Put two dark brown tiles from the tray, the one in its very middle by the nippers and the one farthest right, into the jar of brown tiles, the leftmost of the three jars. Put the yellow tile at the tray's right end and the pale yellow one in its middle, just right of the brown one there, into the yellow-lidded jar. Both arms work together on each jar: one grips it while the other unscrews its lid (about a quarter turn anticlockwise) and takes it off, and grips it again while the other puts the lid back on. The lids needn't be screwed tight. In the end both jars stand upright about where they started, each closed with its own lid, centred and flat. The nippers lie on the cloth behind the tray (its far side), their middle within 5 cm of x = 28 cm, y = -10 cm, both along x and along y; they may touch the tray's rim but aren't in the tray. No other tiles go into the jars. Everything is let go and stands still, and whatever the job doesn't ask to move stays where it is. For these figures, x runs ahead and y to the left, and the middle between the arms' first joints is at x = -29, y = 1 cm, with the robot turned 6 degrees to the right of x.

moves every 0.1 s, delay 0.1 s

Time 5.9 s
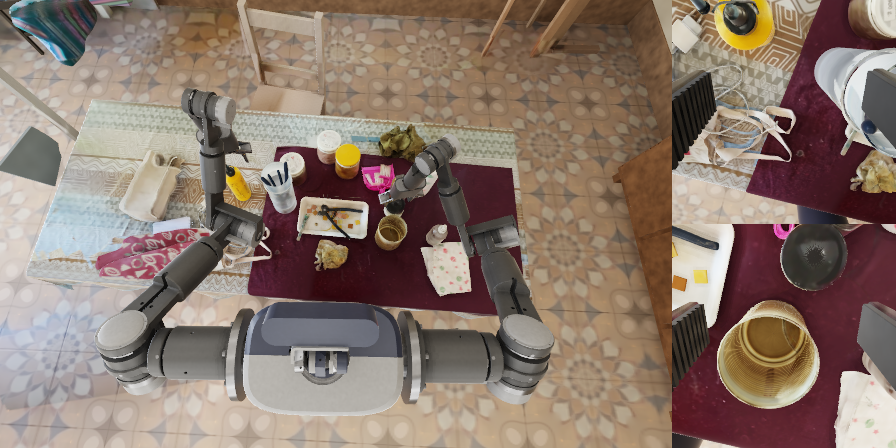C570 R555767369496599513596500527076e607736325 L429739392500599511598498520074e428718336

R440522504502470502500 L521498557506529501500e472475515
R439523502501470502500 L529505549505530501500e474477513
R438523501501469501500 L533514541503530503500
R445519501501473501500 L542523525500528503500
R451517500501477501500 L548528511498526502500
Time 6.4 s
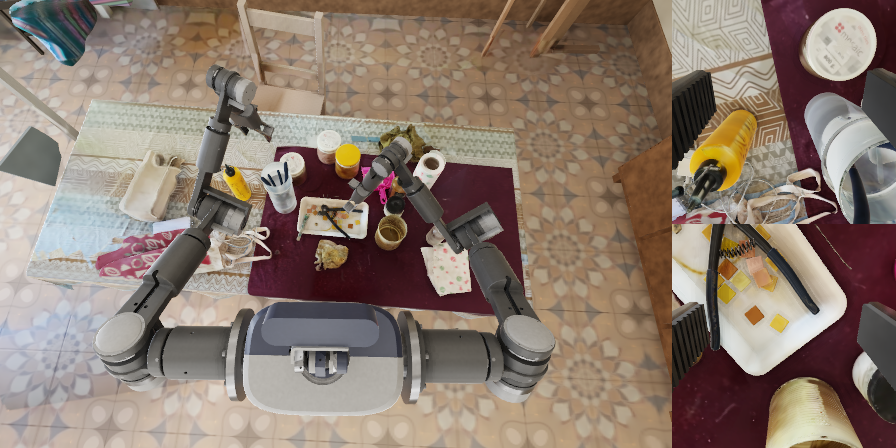C570 R522778373486598512565500576076e595734327 L446744418508598517593499464074e420708342

R465512500501483501500 L546527506498523501500e507485503
R477508498500489501500 L539524503498519502500e506482504
R489505498499495501500 L524516504499514502500
R497502497 L516509503500509501500
R500501497 L508502502501504501500
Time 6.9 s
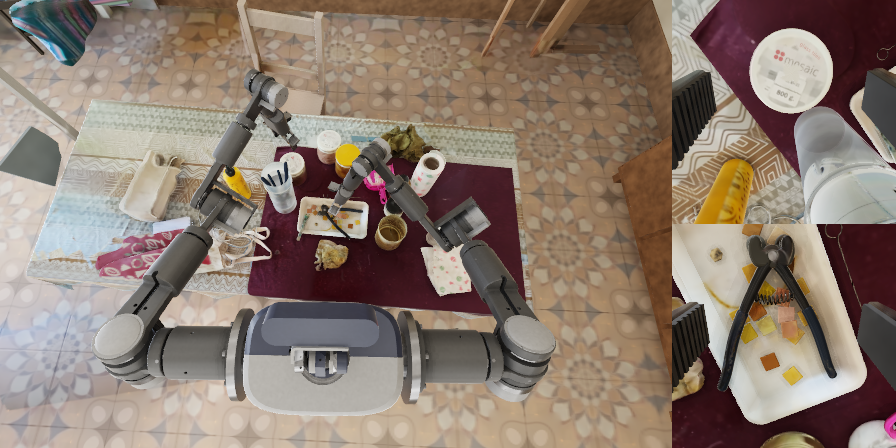C570 R508783374482598511547499588076e587731327 L466758421511599510574499433074e424701343

R500501497 L503498501
R500501497 L501498501
L501498501
L500497501e496496502
L500497501
hold
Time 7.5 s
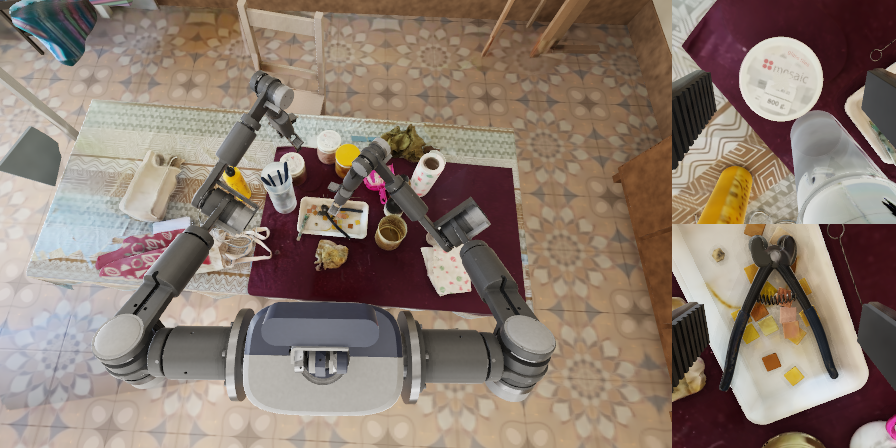C570 R508783374482598510546499589076e587731327 L469758420511599510572499430074e426700343

hold
hold
hold
hold
hold
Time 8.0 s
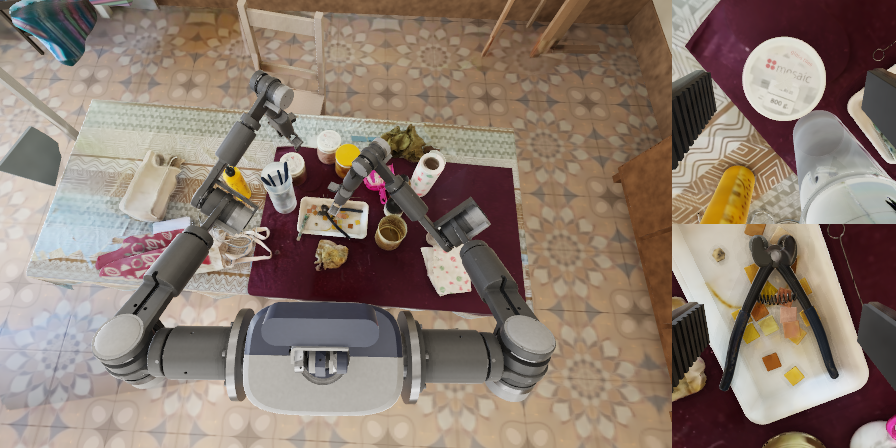C570 R508783374482598510546499589076e587732327 L469758420511599510572499430074e425700343

hold
R499510500
R497520500500498500500
R496532498
R495540498500498499500
R496537497
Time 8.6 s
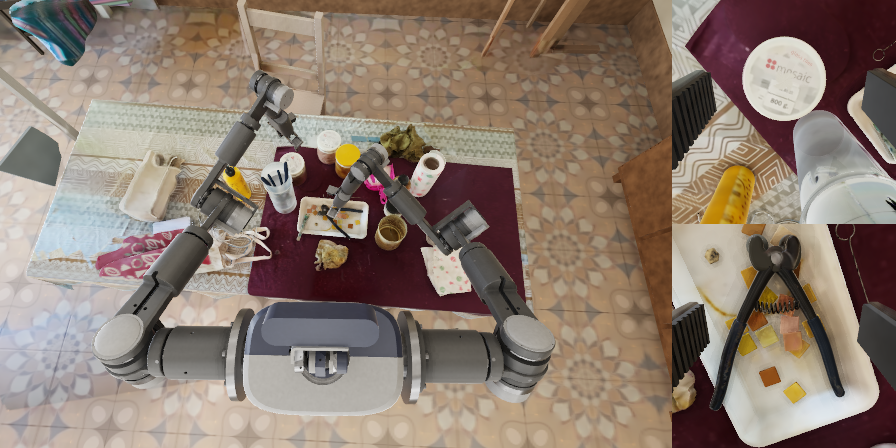C570 R506792375481598510544499590076e587734325 L469758420511599510572499430074e425700343

R496530497499498500500
R497523498
R498519499
R497517500
R497517500
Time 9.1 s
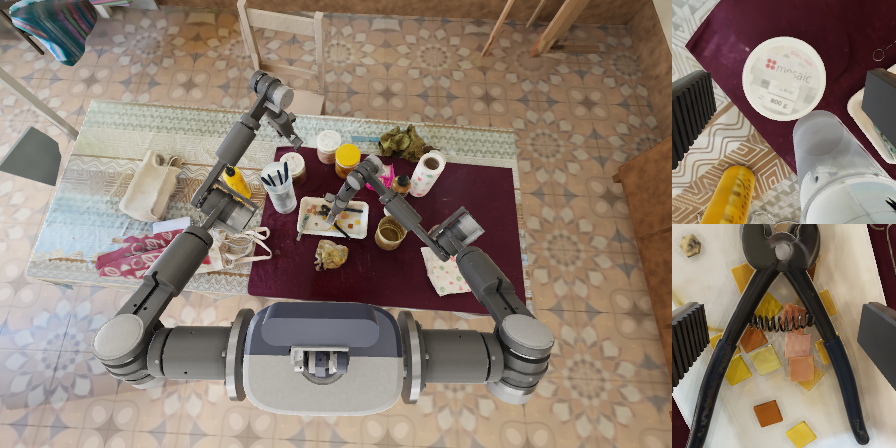C570 R505806374481598510542499591076e586739322 L469758420511599510572499430074e425700343

R497516500
R497514500
R499508501500496500500
R501502501500492500500
R501500503500489500500e503491508
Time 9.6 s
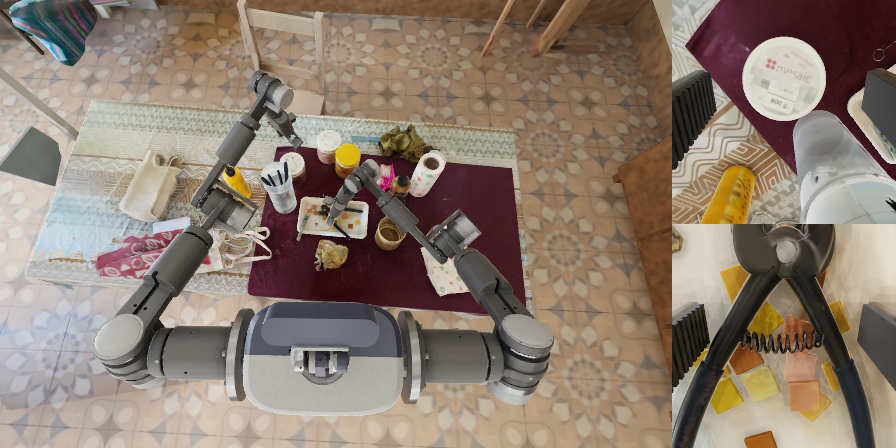C570 R503812374481598509537499593076e585740321 L469758420511599510572499430074e425700343

R501500504500488500500e502489509
R503500504500494499500
R502500502
hold
hold
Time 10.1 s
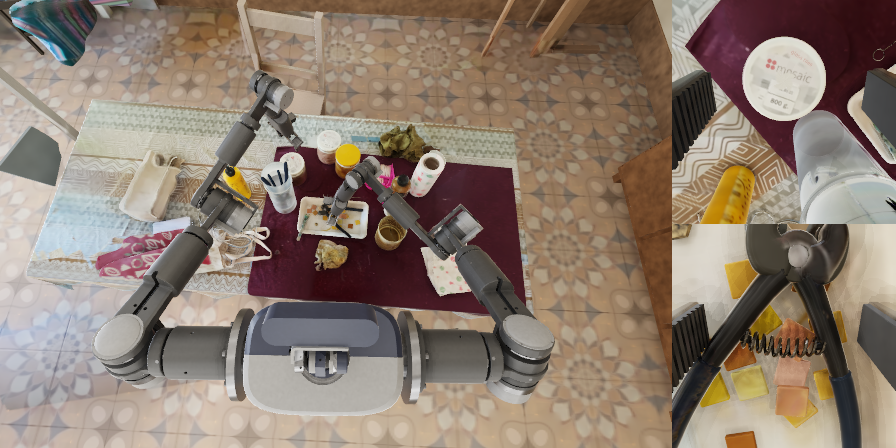C570 R503812375480598506525500597076e585737323 L469758420511599510572499430074e425700343

hold
R500497501500495500460
R500494503501490500460
R500494504501492500460
R501495502500495500460
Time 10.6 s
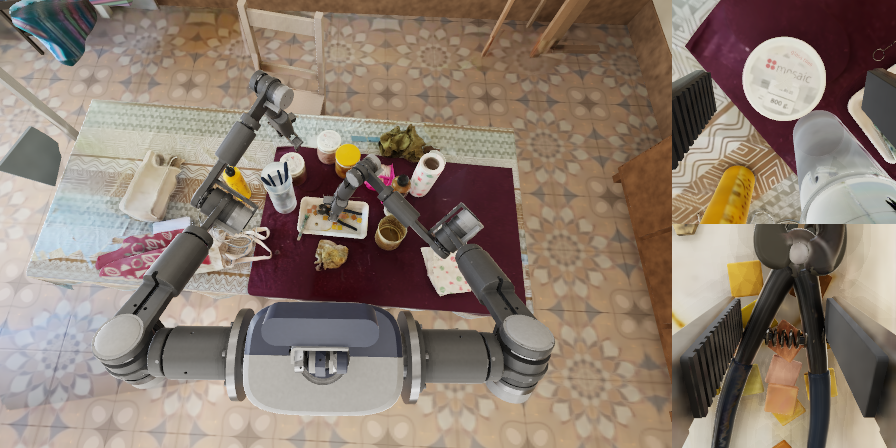C570 R503811376480598505516499599041e585736324 L469758420511599510572499430074e425700343

R500496501500498500464
R500498501500500500464
R500488500500500500464
R500478500
R497475516500497501490
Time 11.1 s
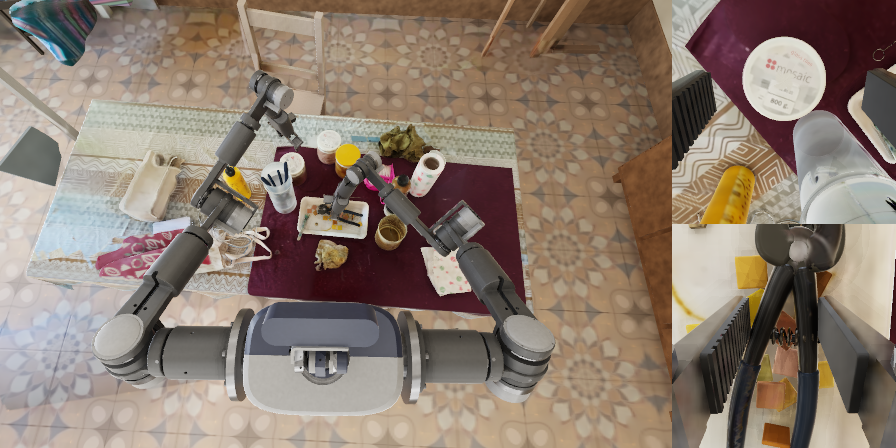C570 R504807375480598503513499599037e584733326 L469758420511599510572499430074e425700343

R495475531500494501490
R495484545500494500490
R489492552500492500490
R490500540500494500490
R490504526500496500490
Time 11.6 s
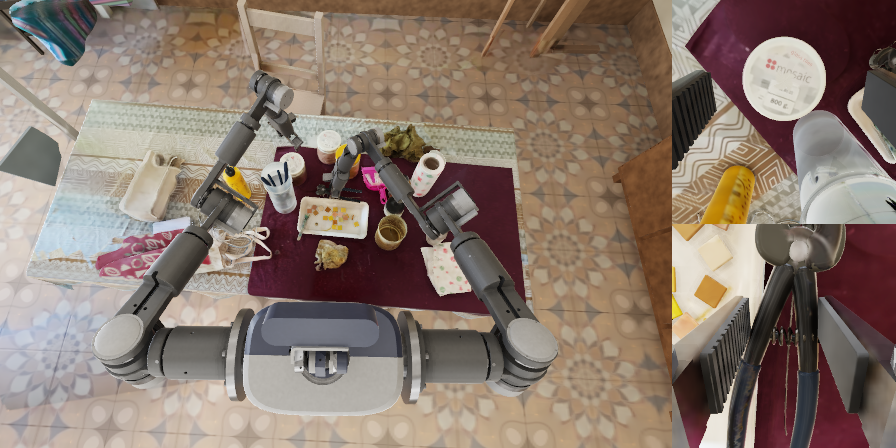C570 R503801396480598501500499600037e572715332 L469758420511599510572499430074e425700343

R494514512
R492518497
R494519497
R495516496496500501490
R494513497496500501490
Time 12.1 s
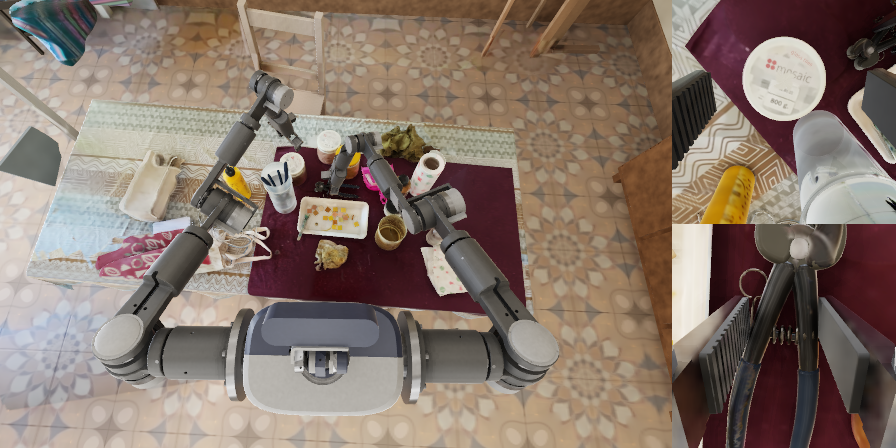C570 R502809401481598503496497600037e559704332 L469758420511599510572499430074e425700343

R494512498497501501490
R492506497497501501490
R494501497497500500490
hold
hold
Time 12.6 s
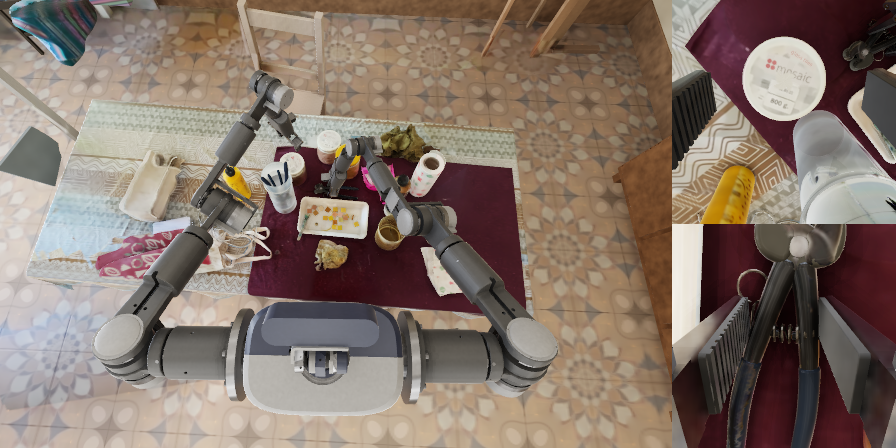C570 R501812400479598502497497600038e557707330 L469758420511599510572499430074e425700343

hold
R500500500500500500514
R500500500500500500508
R500500500500500500507
hold
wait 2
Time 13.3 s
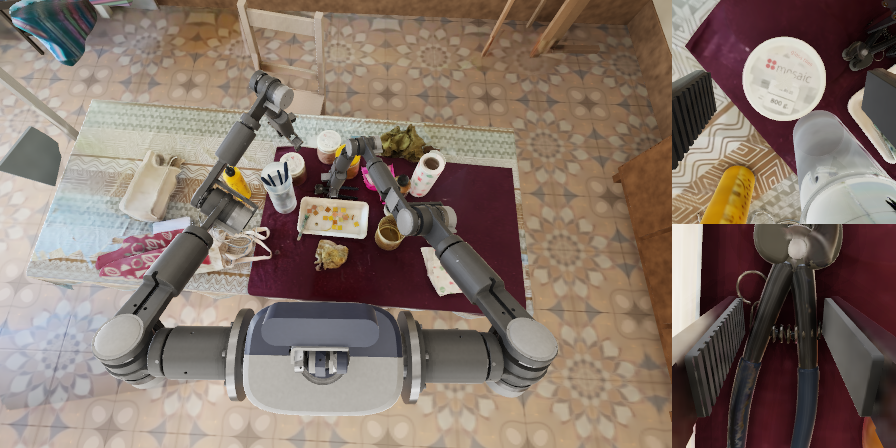C570 R501812401479598502497497600044e558708330 L469758420511599510572499430074e425700343

hold
R500488500
R500476500
R495473506503504508500
R490474510505509516500e530400527
R481485506506512526500e553363544
R485494501505515532500e570349555
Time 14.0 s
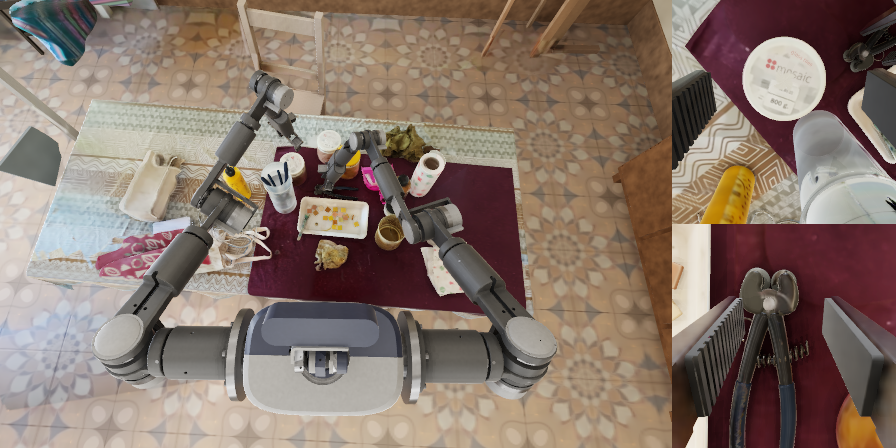C570 R494800405466594508506494600044e565717329 L469758420511599510572499430074e425700343

R486501495503518539500e584361557
R486509487499520544500e595396552
R492517485496521542500e586432541
R500522493495523539500e574475524
R510533502494521526500e545479522
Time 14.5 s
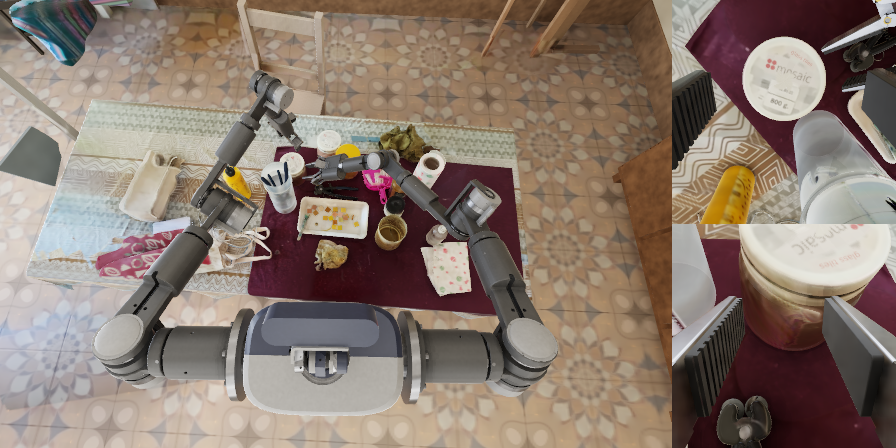C570 R477790409428565525523489597044e595721333 L469758420511599510572499430074e425700343

R517545512493519515500e522482521
R523544517494516506500e514482521
R524537517496513500500e512484521
R518526510498507498500e512487519
R504508500e513491517
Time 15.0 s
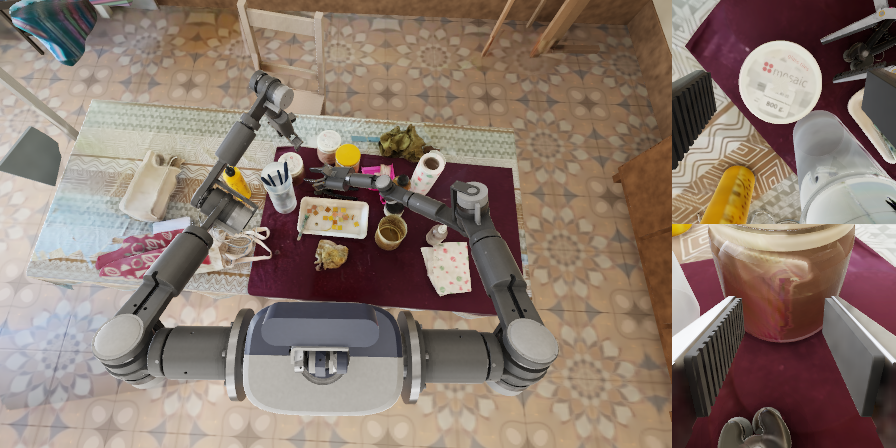C570 R480800412423553535541499591044e601719334 L469758420511599510572499430074e425700343

Re513491517
Re513490518
Re513490518
R500500500500500500530 L498510500499505500494
R500500500500500500530 L497521499499509500494
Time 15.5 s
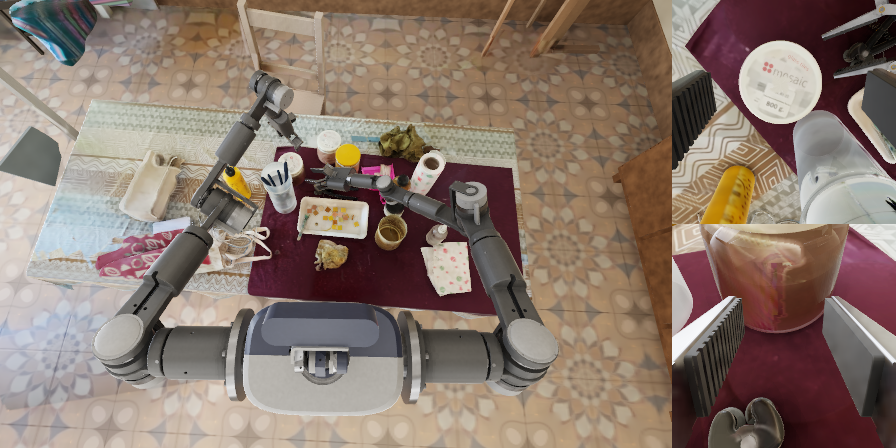C570 R481801412423553535541499591049e600719334 L469758421511599510571499429073e425700343

R491506503500500500521 L494534498499513501495
R481512506500500499505 L493545497499517501500
R479513506 L491547497499517501500e488513499
R480510504e467521486 L492545497498516501500e491508500
R484507504e473519486 L491536499499508502500
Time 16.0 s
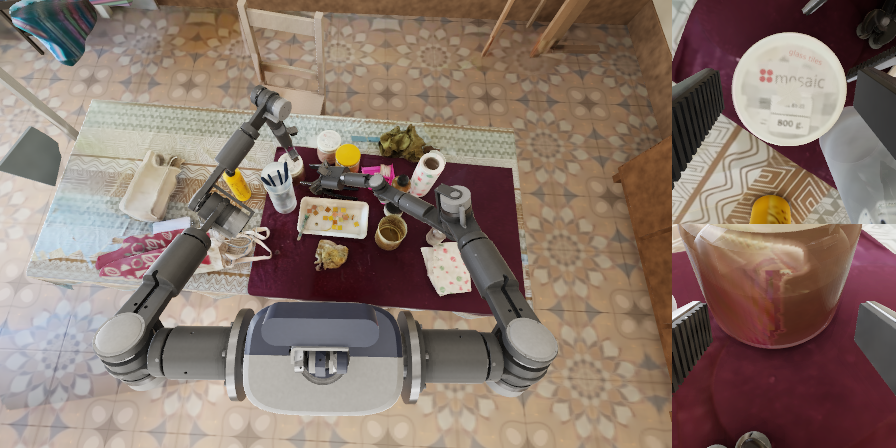C570 R475804414424554535541498591073e591722332 L467777420513599506547499412068e421705343

R489504506 L497528498
R493502502 L500521498
R496500500 L500515498
L500508499
L500502499e496498501
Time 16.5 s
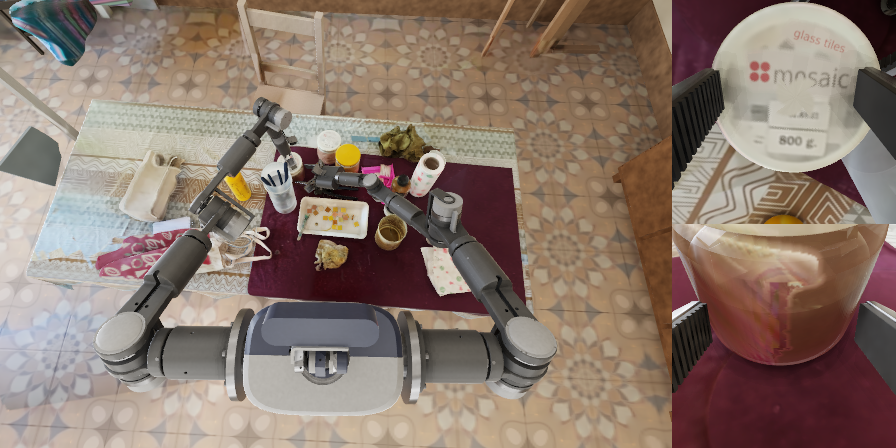C570 R471806416424554535541499591074e582726329 L465789420512599505544499410068e421708342

Le496498501
L497500501
hold
hold
hold
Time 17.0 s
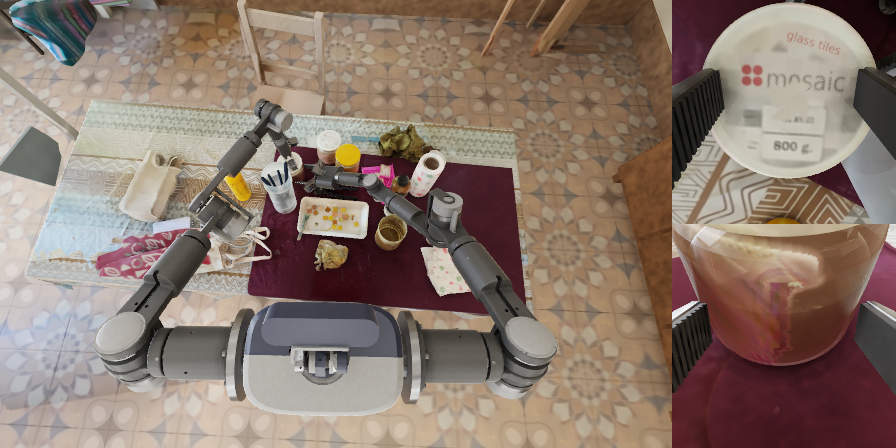C570 R471806416424554535541499591074e582726329 L465789420512599505543499410068e421708342

hold
L500501500
L500502500
L500502500
L500502500
L500503500
hold
L500500500
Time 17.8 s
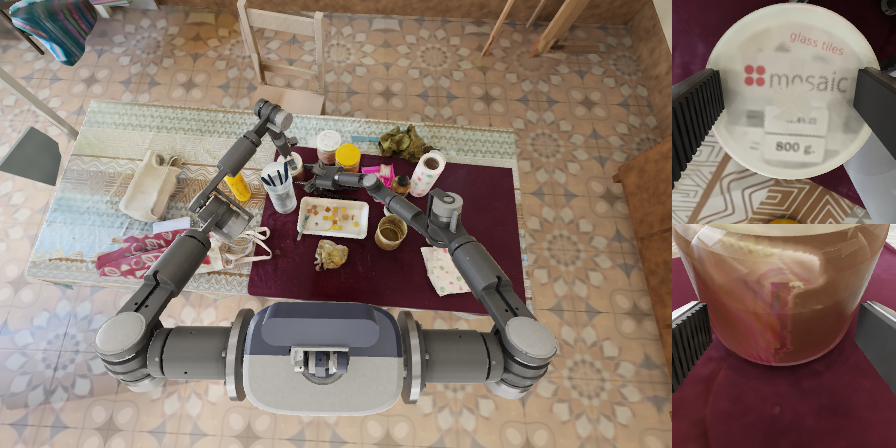C570 R471806416424554535541499591074e582726329 L465790420512599505544499410068e421708342

hold
L500499500
L500499499
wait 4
R500500500500500500494
R499500500500500500494
R500500500500500500495
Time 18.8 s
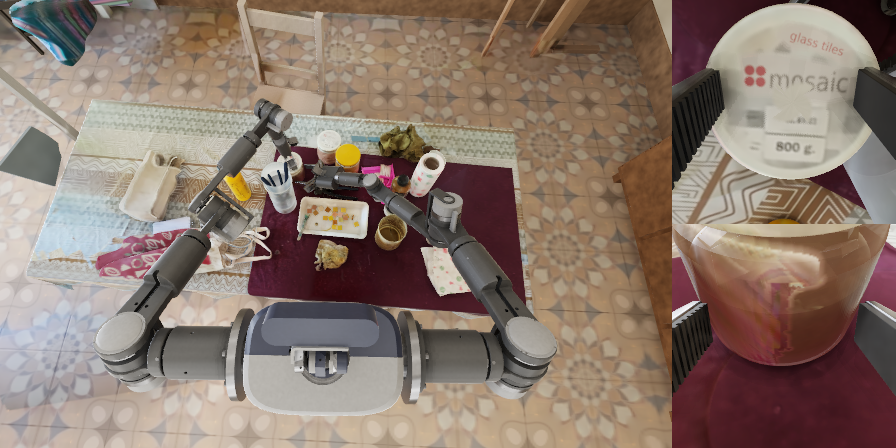C570 R470806416423554535541499591072e582726329 L465790420512599505543499410068e420708342

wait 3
L500502500
L500504500
L500503500
L500502499
L500502499
hold
L500502499500497500500
L500502500500494500500
L499502500500491500500
L499501499500489500500
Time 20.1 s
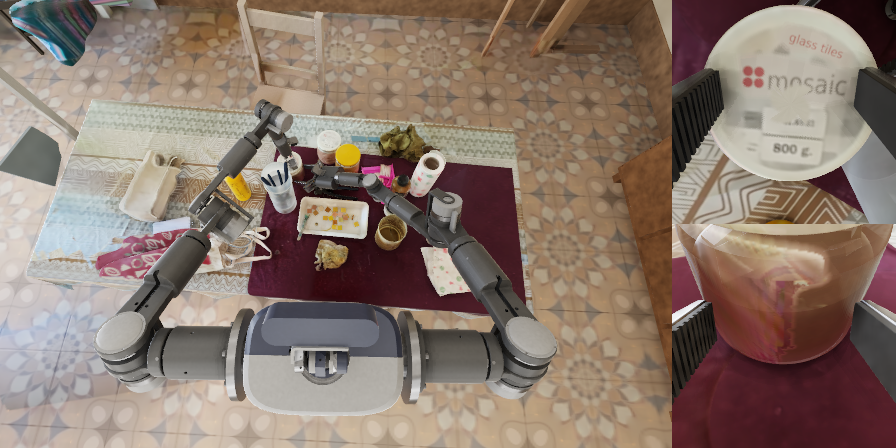C570 R470806416423554535541499591070e582726329 L465790421512599507548500412068e420709342

L500502499499487500500e494502501
L500503500499485500500e495500501
L497502501500484501500
L499502500500483500500
L499502499500482500500
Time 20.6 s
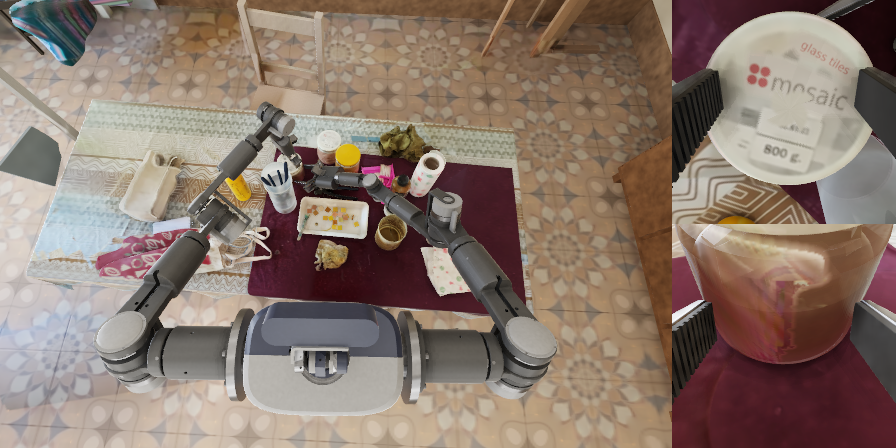C570 R470806416423554535541499591070e582726329 L466790422510599510570500429068e419711342

L499502499500482500500
L500502499500483499500
L499502499499482500500
L499503499499482500500e500498501
L500502499500483500500e498498501
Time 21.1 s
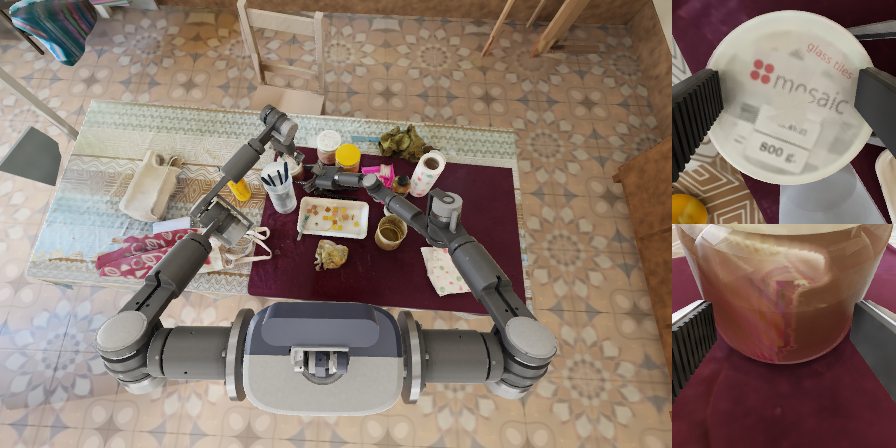C570 R470806416423554535541499591070e582726329 L465790422506599513591500458068e420714341

L497501500500483501500
L498502499500482500500
L499502499500482500500
L499502498499483500500
L499502498499482500500
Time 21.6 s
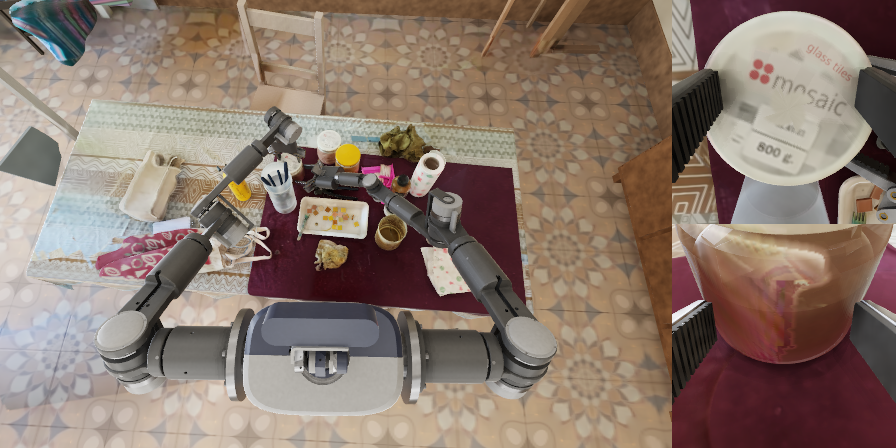C570 R470806416423554535541499591070e582726329 L464790423501599515600500491069e421713341

L500502498500482500500
L500502498500483500500e501495502
L499503498499483499500e501493503
L496502499499482500500
L499502498500482500500
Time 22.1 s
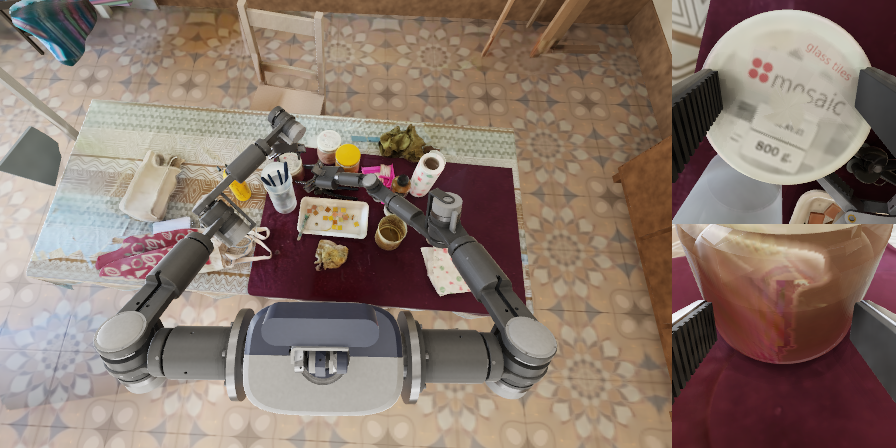C570 R470806416424554535541499591070e582726329 L463790422498599514598499520069e423711341

L497507495499475500500
L500504496499488500500
L497500493497484500500e504490503
L496486497498496502500e498486505
L499488499
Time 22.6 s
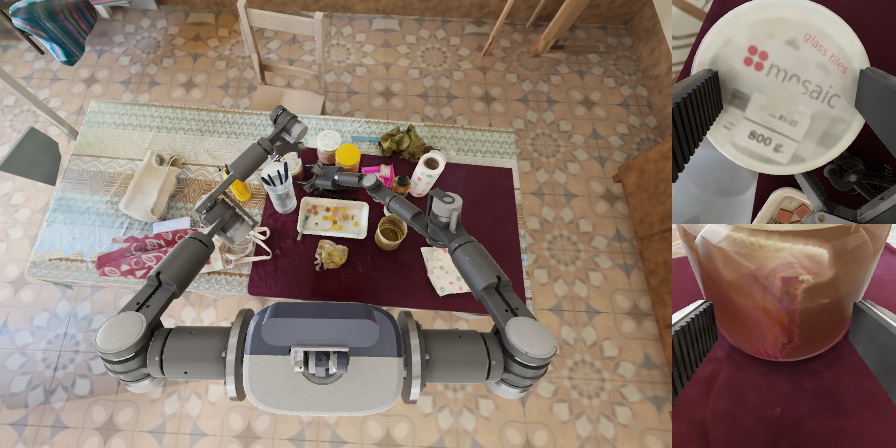C570 R470806416424554535541499591069e582726329 L463789421496599512590499543069e424709341

L500495502
L500501500
hold
L500500500
L500500500
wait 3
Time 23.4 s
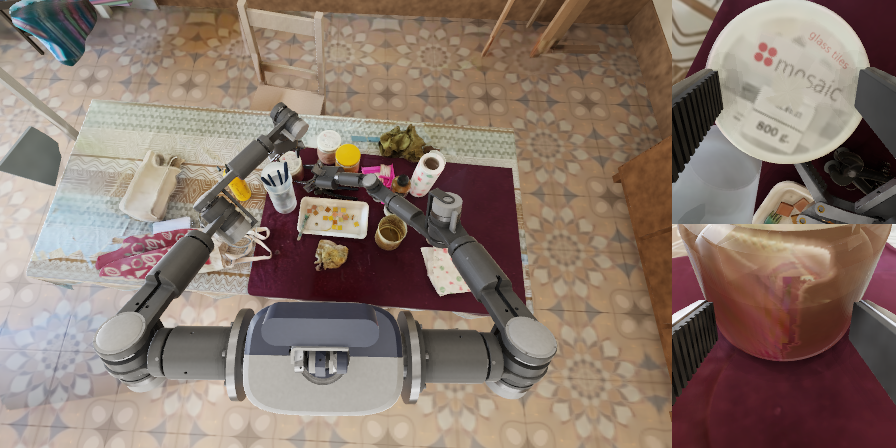C570 R470806416424554535541499591069e582726329 L462787421495599512590500544069e424707342

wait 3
L500499500500512500500
L501499500501524500500
L499503500501525500500
L498507500500525500500
L498506500500514500500
L498504500
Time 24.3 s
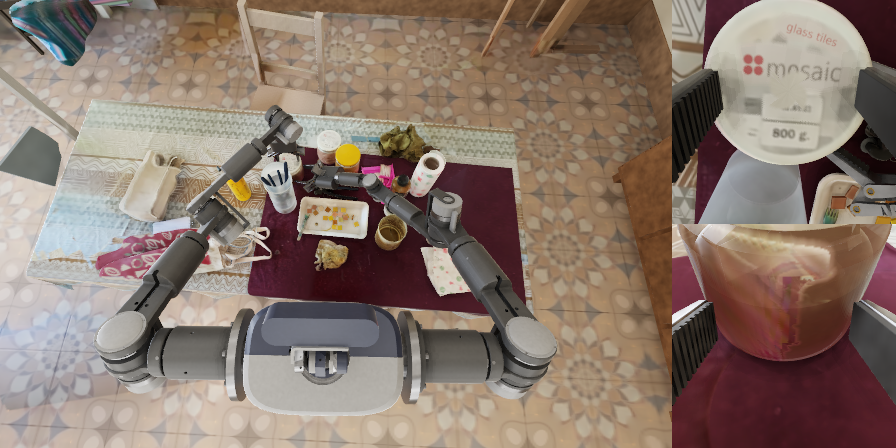C570 R470806416424554535541499591069e582726329 L463788421499599513600500506069e419711342

L500504500
L500504500
L500502500
L500502499e497496502
Le497496502
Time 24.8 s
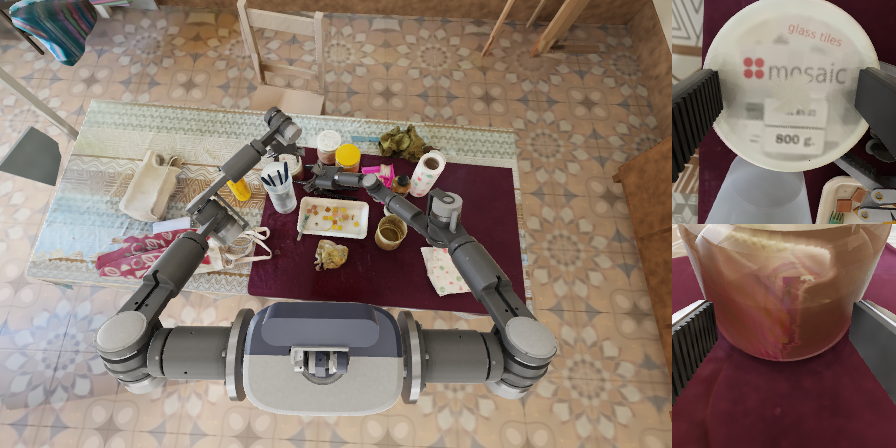C570 R470806416424554535541499591069e582726329 L463789421500599513600499503069e418711342

L497500501
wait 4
L500502500
L500505500
L500504500500494500500
L499502499500489500500
